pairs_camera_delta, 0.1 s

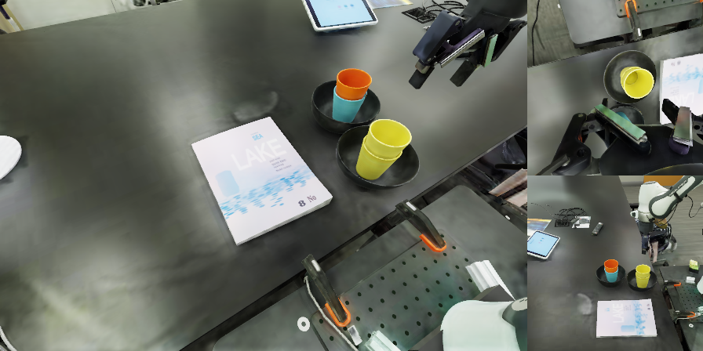R 284 -150 427, -15 61 77, -94 15 -30, 88. Camera 469, 3 -59 -81

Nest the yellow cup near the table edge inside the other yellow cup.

position x=+0 y=+1 z=+0
